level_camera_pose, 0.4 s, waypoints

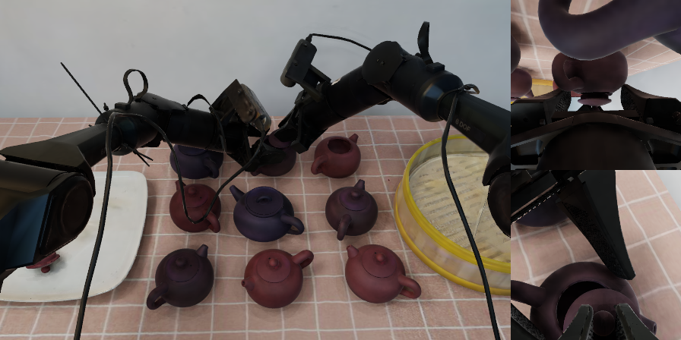R 42 473 535, -59 74 32, 37 -10 92, 12. L 18 498 532, 79 52 32, -36 -2 93, 61. Camera 554, -1 73 69, 100 1 0
R511618384441574532537490592012 L504624383579552532464498593061

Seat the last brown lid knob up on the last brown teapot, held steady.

R508621382441574532537490592007 L504628382578554532464499593062
